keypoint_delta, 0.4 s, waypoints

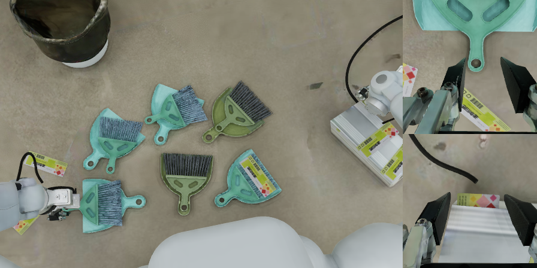R 511 1342 442, 21 96 19, 73 -2 -69, 59. L -397 1395 138, 9 99 5, 6 4 -100, 35. Camera 1473, 0 97 25, 100 0 0

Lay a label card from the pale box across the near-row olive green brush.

R500504500506500496497499502 L500500500501500496500499505
